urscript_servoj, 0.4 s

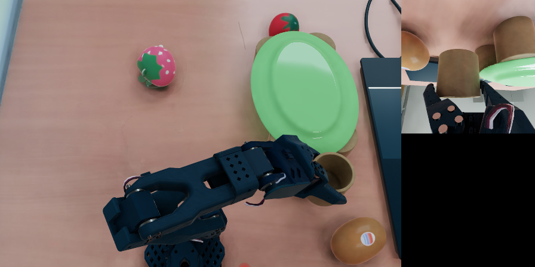R joints 68 -53 64 31 -88, 70 -192 87, 28 -67 -69, 93 37 1, 60. Camera -151 -12 650, 45 -3 -89, -5 -100 0
servoj([1.1814, -0.9180, 1.1173, 0.5497, -1.5360])
rq_move(121)

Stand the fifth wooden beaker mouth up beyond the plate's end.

servoj([1.1899, -0.6860, 1.3607, 0.0824, -1.5416])
rq_move(169)
